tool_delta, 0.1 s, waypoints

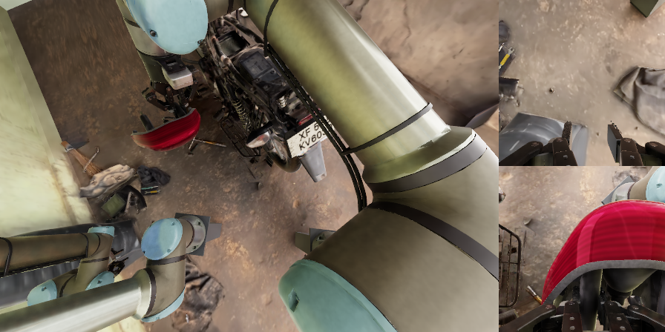R -218 373 299, -19 97 -14, -75 -24 -62, 20. L -669 867 -155, -4 98 18, 66 17 -74, 42. Camera 1220, -5 94 33, 100 5 0

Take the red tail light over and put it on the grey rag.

R498504505500500501480 L561420480501507528499
